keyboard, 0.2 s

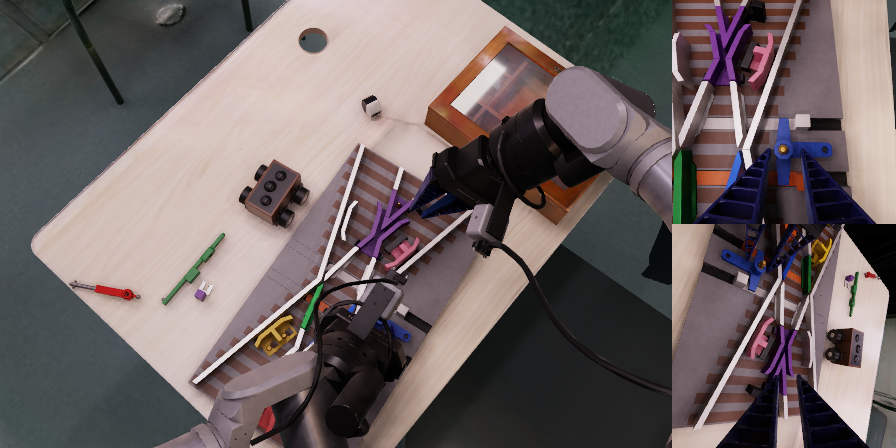R 116 920 346, -60 77 -21, -79 -55 26, 20. L 61 993 206, 36 77 53, 84 -1 -54, 31. Camera 1024, 0 94 34, 100 0 0

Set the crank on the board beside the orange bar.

R> x1 L> a13 r17 s10
